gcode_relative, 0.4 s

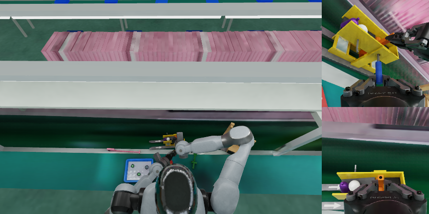R 490 -53 139, 62 7 -78, 11 -99 -1, 12. L 405 -61 100, 70 -51 -50, 7 -65 76, 14. Camera -81 37 1383, 57 3 -82, 2 -100 -2

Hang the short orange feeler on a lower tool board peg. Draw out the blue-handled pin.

T1 G91 G1 X-0.3 Y0.0 Z-0.2 A0.0 B0.0 C0.0 S0.0
T2 G91 G1 X-27.8 Y-2.5 Z0.6 A0.0 B0.0 C0.0 S0.0
